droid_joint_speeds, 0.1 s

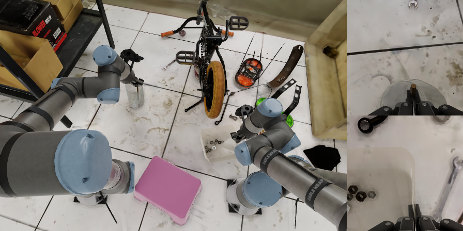R joints -62 -66 -155 -48 96 14, 249 -318 34, -3 10 -99, 23 -97 -10, 5. L joints -84 -82 -131 -39 77 22, 460 186 150, 31 -19 -93, -33 -94 8, 5. Camera -137 -13 978, 47 1 -88, 6 -100 2

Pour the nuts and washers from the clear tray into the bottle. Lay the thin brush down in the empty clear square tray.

[0.00, 0.06, 0.02, -0.09, 0.00, 0.00, 1.00, 0.00, 0.02, 0.02, -0.04, 0.00, 0.00, 1.00]
